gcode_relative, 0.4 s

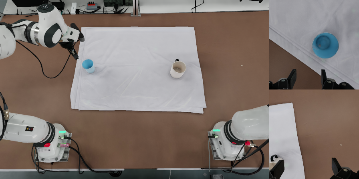R 589 -556 446, 3 -1 -100, -14 -99 1, 89. L 469 397 179, 0 1 -100, -83 -56 -1, 50. Camera -110 17 1029, 37 1 -93, -1 -100 -1

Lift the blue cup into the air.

T2 G91 G1 X-3.6 Y-3.4 Z-12.5 A0.3 B0.1 C-1.7 S50.1
